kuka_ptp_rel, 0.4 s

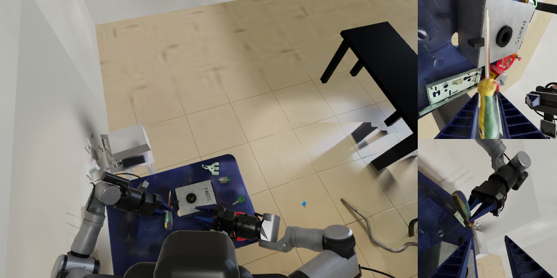R joints -49 -68 92 -111 138 36 35, 280 -3 234, 18 98 -7, 52 -4 85, 51. L joints -18 38 -5 -101 85 91 47, 301 121 162, -4 -72 -70, 37 -66 66, 30. Camera 73 -40 1272, 46 0 -89, 1 -100 1

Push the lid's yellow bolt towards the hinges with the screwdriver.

R: PTP_REL {A1 -2.82, A2 6.67, A3 1.71, A4 8.47, A5 2.88, A6 4.19, A7 3.26}
R: GRIP(51.7)
L: PTP_REL {A1 -4.98, A2 -1.92, A3 -1.58, A4 7.48, A5 4.24, A6 -0.83, A7 3.32}
L: GRIP(0.0)
